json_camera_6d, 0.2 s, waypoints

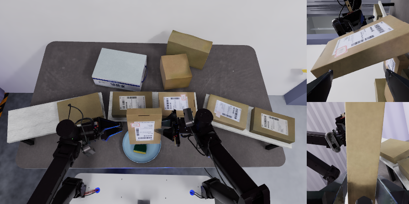R 14 101 793, -100 0 -1, -1 -69 73, 31. L -140 99 784, 98 -14 10, -3 41 91, 73. Camera 1041, 4 -42 -91
{"right": {"position": [0.014, 0.101, 0.793], "rotation": [0.008, -0.728, -0.685, -0.013, -0.685, 0.728], "gripper": 0.031}, "left": {"position": [-0.140, 0.099, 0.784], "rotation": [0.172, 0.901, -0.398, -0.033, 0.409, 0.912], "gripper": 0.073}}

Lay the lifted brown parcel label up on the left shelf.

{"right": {"position": [0.014, 0.101, 0.791], "rotation": [0.001, -0.987, -0.159, -0.018, -0.159, 0.987], "gripper": 0.021}, "left": {"position": [-0.140, 0.100, 0.786], "rotation": [0.165, 0.898, -0.407, -0.040, 0.418, 0.908], "gripper": 0.073}}
